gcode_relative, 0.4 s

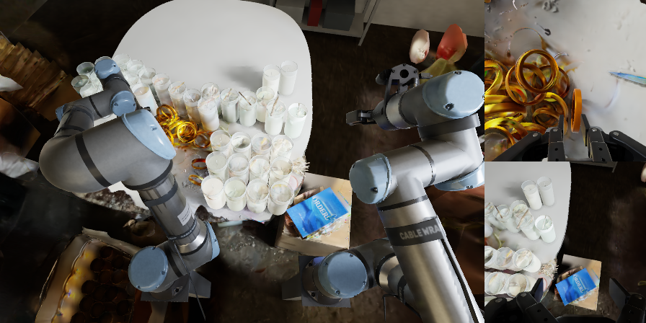R 370 -332 429, 49 1 -87, 0 -100 -1, 88. L 572 456 121, 0 -1 -100, -37 93 -1, 26. Camera -88 -9 1011, 49 3 -87, 3 -100 -2

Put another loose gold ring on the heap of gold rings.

T2 G91 G1 X-24.0 Y-54.8 Z2.3 A-3.2 B0.7 C16.0 S26.7
